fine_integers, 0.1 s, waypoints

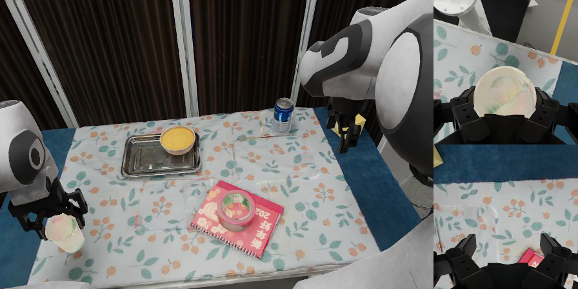R 456 -347 208, 0 0 -100, -100 -4 0, 85. L 281 335 118, -23 -7 -97, -32 95 1, 73. Camera -125 -39 804, 70 0 -72, -3 -100 -3
45580,-34744,20824,22668,-21742,-63,8465,28103,33503,11832,4768,-28577,432,7307

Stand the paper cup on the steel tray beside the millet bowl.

45653,-34733,20775,22644,-21713,-30,8482,36701,30062,12740,6482,-28149,870,7300
